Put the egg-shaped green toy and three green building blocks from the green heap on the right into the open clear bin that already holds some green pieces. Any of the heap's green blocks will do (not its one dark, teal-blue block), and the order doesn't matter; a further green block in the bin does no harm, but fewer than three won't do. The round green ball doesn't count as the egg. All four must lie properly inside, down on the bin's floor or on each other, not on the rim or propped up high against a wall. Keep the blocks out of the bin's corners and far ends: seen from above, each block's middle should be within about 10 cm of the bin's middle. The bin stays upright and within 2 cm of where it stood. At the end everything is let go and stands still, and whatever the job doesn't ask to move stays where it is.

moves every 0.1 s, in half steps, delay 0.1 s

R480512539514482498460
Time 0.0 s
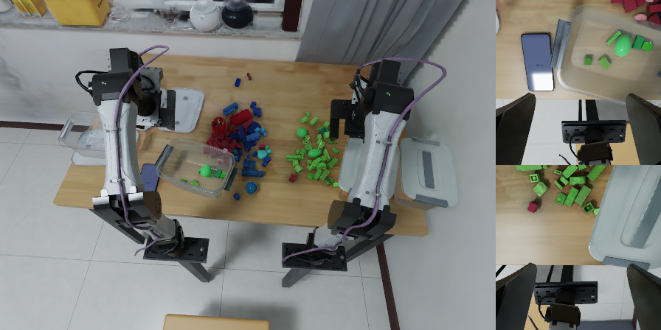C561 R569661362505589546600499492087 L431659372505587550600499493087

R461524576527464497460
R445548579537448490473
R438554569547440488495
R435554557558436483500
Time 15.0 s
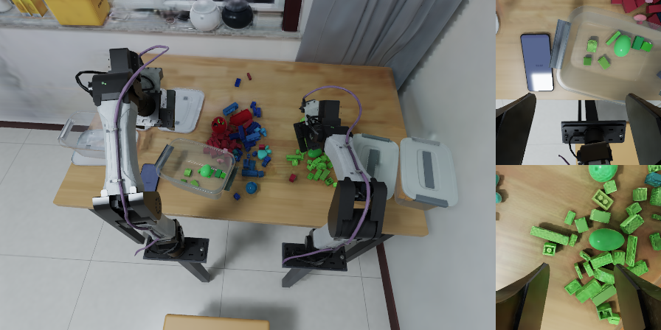C561 R556707390491579561596491526062 L431659372505587550600498493087

R536560528478504499500
R512534517487498499500
R502514504491496500500
R499502498496494500500
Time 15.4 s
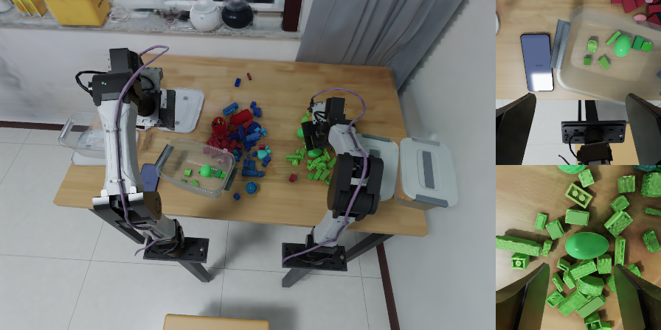C561 R561714394492584554597494523062 L431659372505587550600498493087

R499498498497494499500
R499502494495494498500
R498502495496496500500
R498502495496496500500
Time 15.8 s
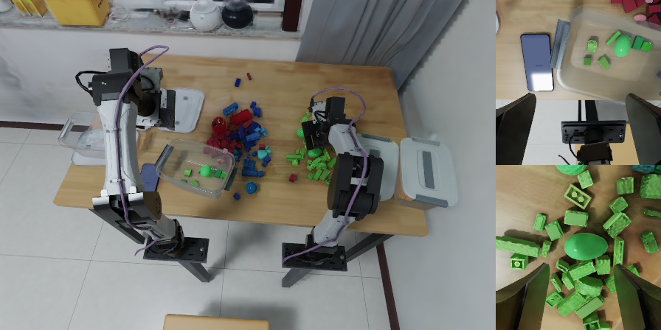C561 R561714394493583555597493523062 L431659372505587550600498493087

R498504495
R498506495
R497506497
R497504499
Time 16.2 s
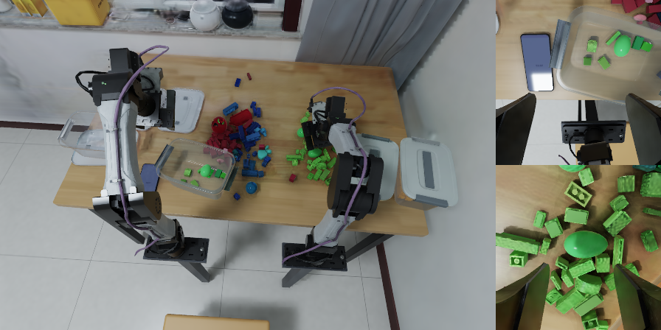C561 R561714393492584553597493525062 L431659372505587550600498493087

hold
hold
hold
R501518508494500501500
R505538515489500500500
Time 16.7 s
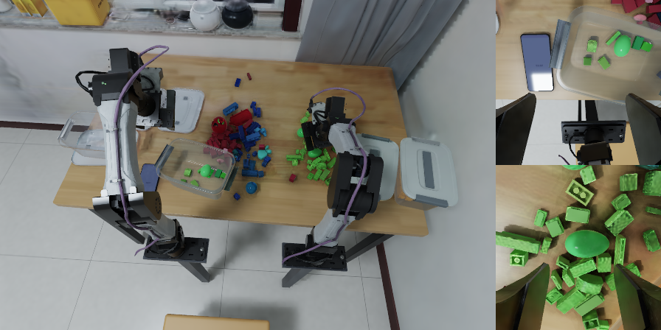C561 R561715394492585552597494525062 L431659372505587550600498493087

R508564514484502503500
R511578504479502503500
R513566499481504502500
R511550500487502501500
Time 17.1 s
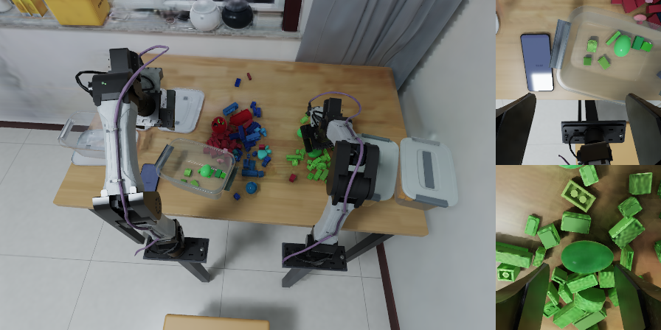C561 R562727395491590542597498525062 L431659372505587550600498493087

R508532499492502501500
R507524497494502501500
R505514498
R504508498
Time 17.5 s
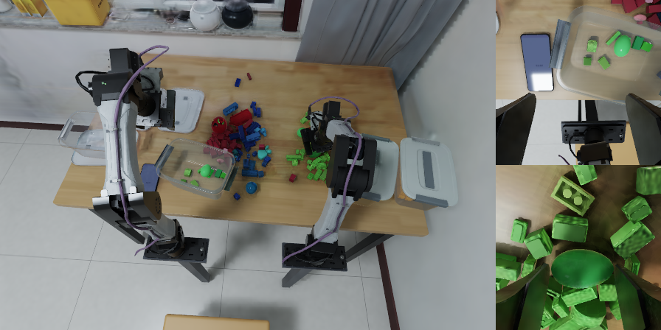C561 R563731395491592539597500524062 L431659372505587550600498493087

hold
hold
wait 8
R500500500500500500460
R500500500500500500460
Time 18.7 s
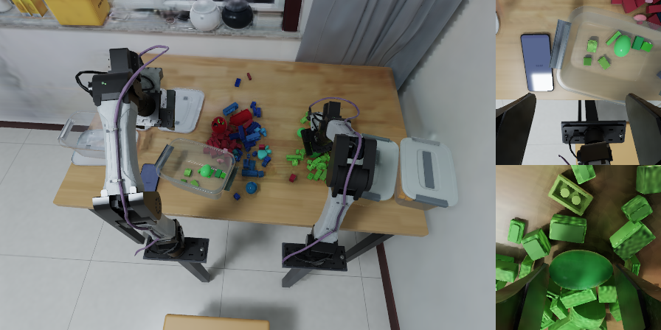C561 R563731395491592538597500524055 L431659372505587550600498493087

R500500500500500500460
R500500500500500500460
R500500500500500500460
R486460502510496498490
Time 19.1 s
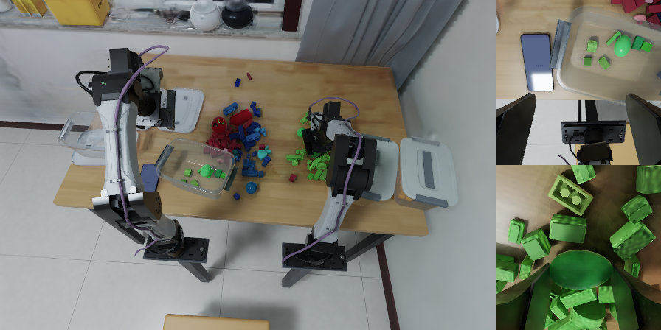C561 R563731395491592538597500524055 L431659372505587550600498493087

R470420507521492497490
R456368500531488497490
R445324489541486495490
R431312471538482497490
R422328456528480499490
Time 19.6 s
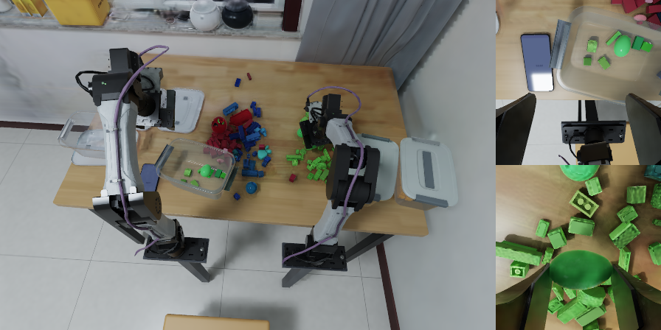C561 R558713396490585552596494528055 L431659372505587550600498493087

R397372438511472500490
R376394432503466501490
R356424421493458499490
R351446415486454497490
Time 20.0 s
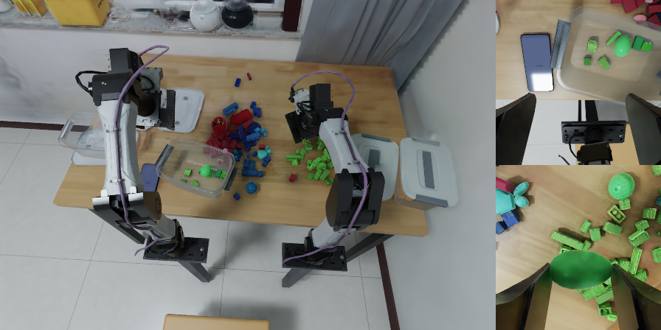C561 R540694390480580556589491544055 L431659372505586550600498493087

R351462410481452495490
R356472406477452493490
R358486410473454488490
R359504409469454485490
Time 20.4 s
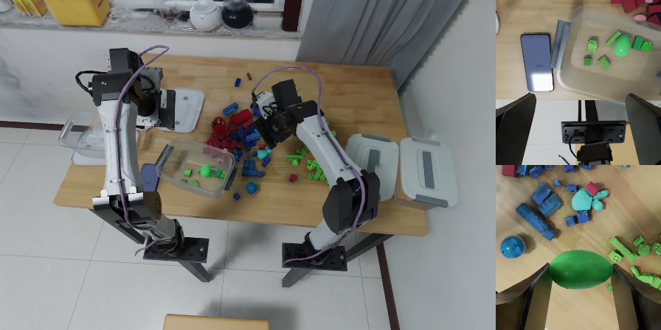C561 R513687379467584543572493569055 L431659372505586550600498493087

R362518410470456481490
R367522410471458478490
R366534419474462476490
R369548424476464476490
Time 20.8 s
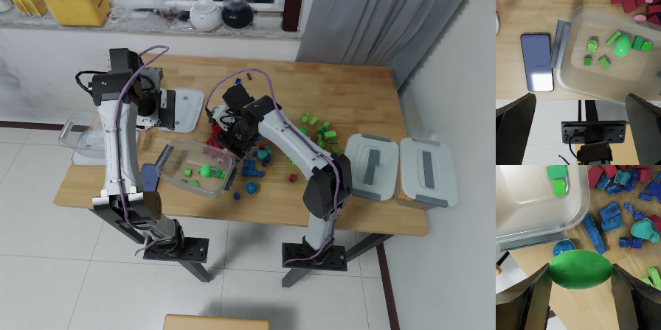C561 R482690366464592518544499590055 L431659372505586550600498493087

R398590438474474470490
R427622449474482466490
R463632461474490466490
R485624470477496467490
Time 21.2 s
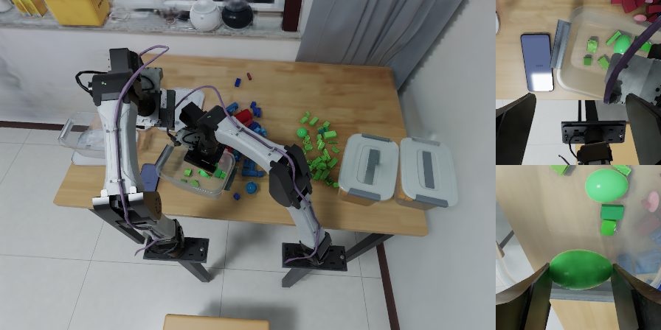C561 R464709359476597501529507595055 L431659372505586550600498493087

R497592479483500472490
R502566484489502479490
R509542490491504484490
R514530496494506487490
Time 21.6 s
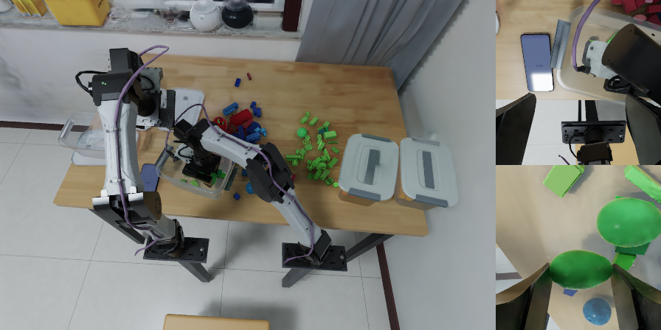C561 R463724358486599493529511595055 L431659372505586550600498493087

R514516498495506489490
R511506495496504491490
R511500495499504492490
R514498492499504492490
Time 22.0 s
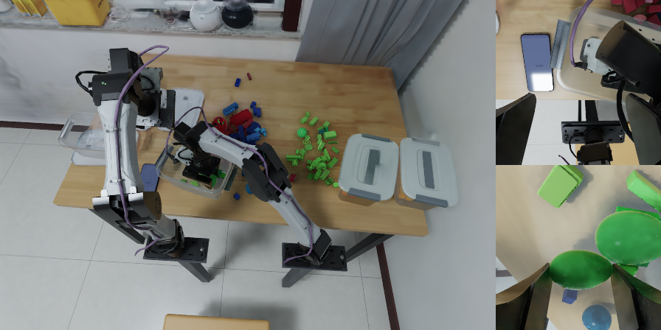C561 R463726359487599492529512595055 L431659372505586550600498493087

R516500491497504493490
R516500491496504491490
R516500491497504493490
R514500492499504492490
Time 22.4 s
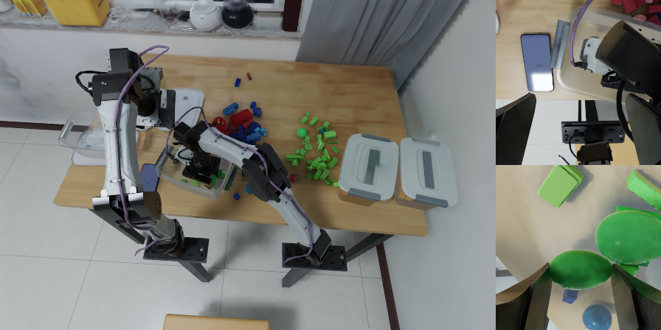C561 R463726358488599491530512595055 L431659372505586550600498493087

R509500496499502494490
R507500497
R504500498
hold
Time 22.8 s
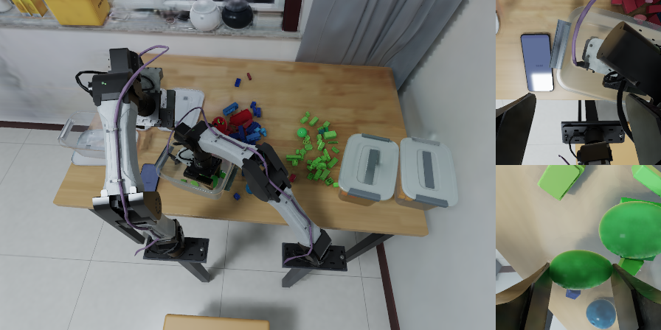C561 R464726357490599490532513594055 L431659372505586550600498493087

hold
hold
hold
hold
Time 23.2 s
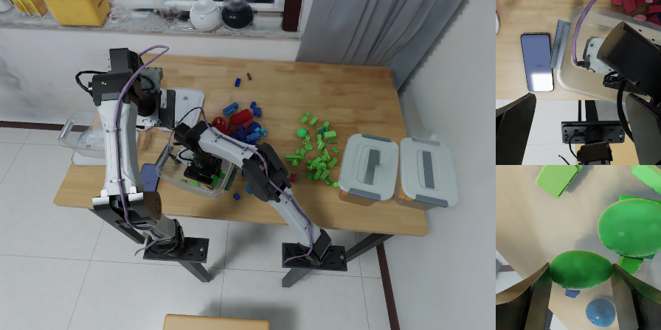C561 R465726358490599491532512594055 L431659372505586550600498493087

hold
hold
R498500501501500502514
R500500500501500502510
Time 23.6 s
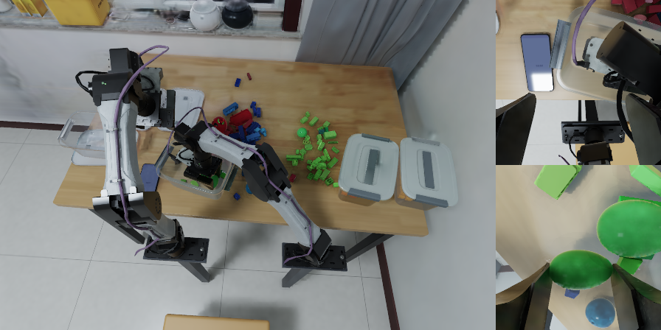C561 R465726358490599491532512594055 L431659372505586550600498493087

R500500500501500502508
hold
hold
hold
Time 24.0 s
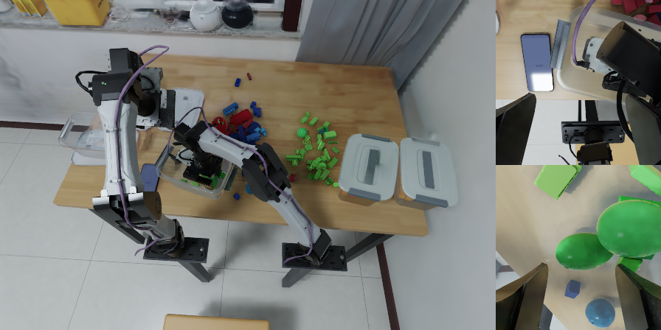C561 R465726358490599491532512594065 L431659372505586550600498493087

R503462503506502508500
R505420507512502517500
R509366525524510531500
R510316544539518544500
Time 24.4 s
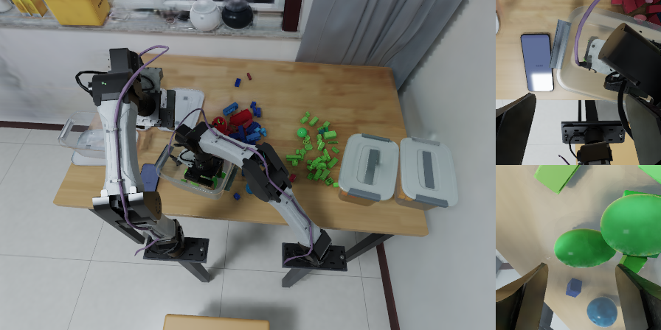C561 R466723357489599492532511594065 L431659372505586550600498493087

R527292552546528550469
R544296551548534549469
R566320545543542544482
R578338549543546542500
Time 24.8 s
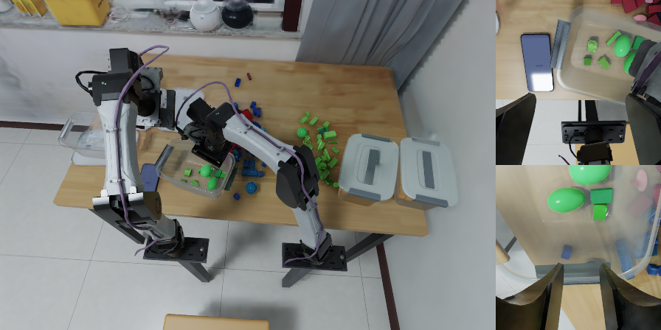C561 R473696362470594513543502590034 L431659372505586550600498493087

R600360559543556542500
R613372568544560542500
R630398576546568541500
R635416583548570540500
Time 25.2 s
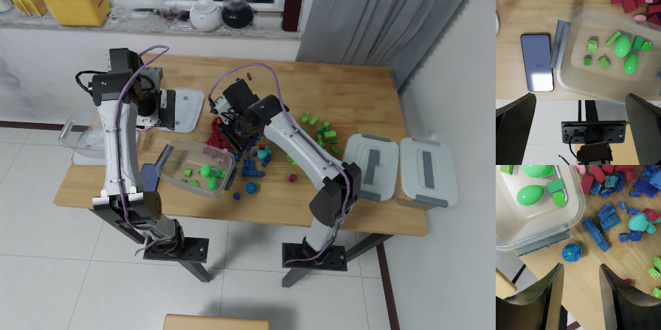C561 R492678369462584538567497574034 L431659372505586550600498493087

R641450582547572538500
R640468585551572537500
R630504578546568530500
R620524574544564526500
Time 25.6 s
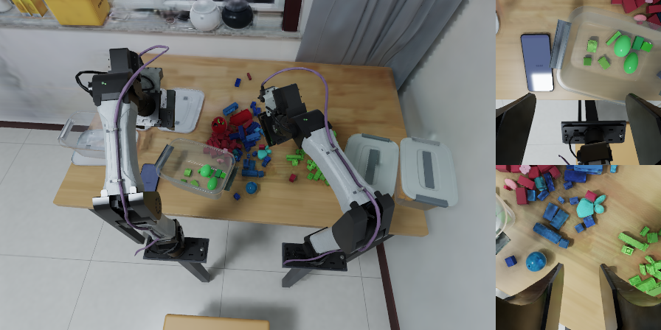C561 R521680378475573564593498537034 L431659372505586550600498493087

R602564562527554517500
R591594552513546510500
R566596545500534504500
R549598542491524500500
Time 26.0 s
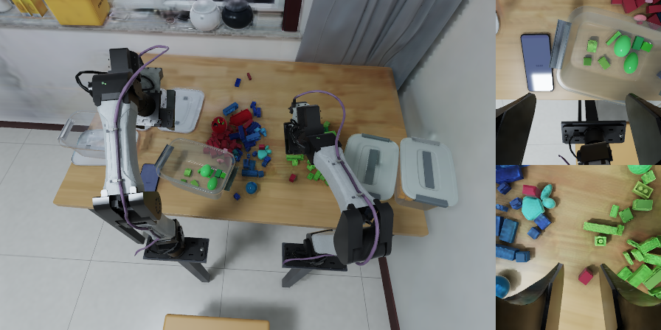C561 R538701380491575566599502511034 L431659372505586550600498493087

R528582529486514497500
R516570512484508498500
R507532512493506499500
R505508515
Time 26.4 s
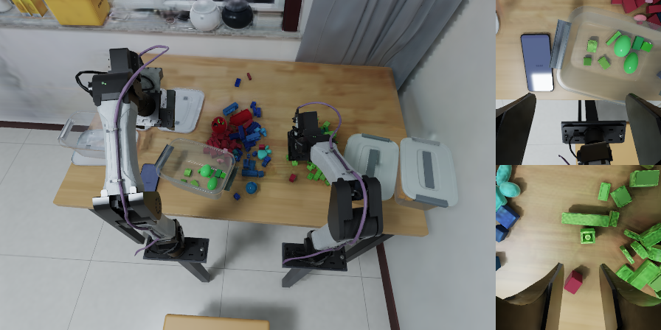C561 R542716380496584555600501506034 L431659372505586550600498493087

R505492517507504501500
R505488517509502500500
R504488518509502500500
R501488517509502500500
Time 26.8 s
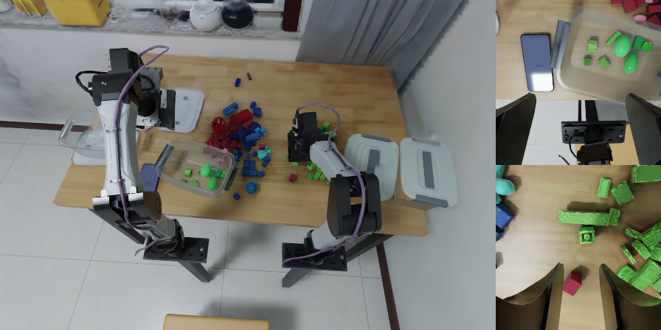C561 R542716381496584554600501505034 L431659372505586550600498493087

R500488515509502500500
R501490513506502499500
R501492508
R500494504
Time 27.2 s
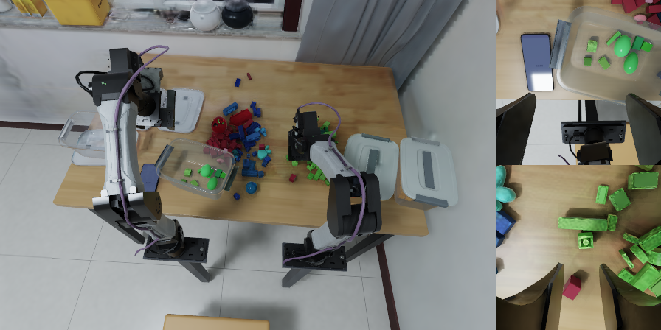C561 R542716382496583556600501505034 L431659372505586550600498493087

R499494503
R499494503
R499496503
R499496503
R499496503
R499496503
R499496503
R499496503
R499496503
R498496501
R498496501
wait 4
R504520505494494496500
R507540510487486490500
R507568510478486490500
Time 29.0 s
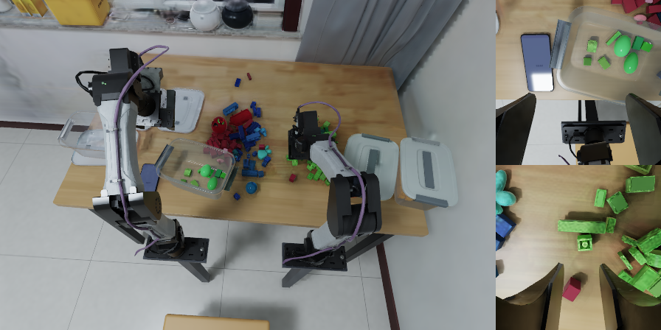C561 R542715384497582557600500505034 L431659372505586550600498493087

R506590504470490491500
R505586498473492492500
R505568496478494494500
R505550496483494496500
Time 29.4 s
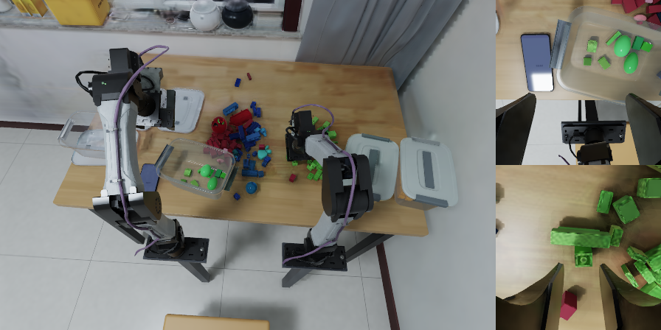C561 R542726385498589546600498508034 L431659372505586550600498493087

R505540498488496497500
R507532495490496498500
R505526491490496498500
R505522491492496497500
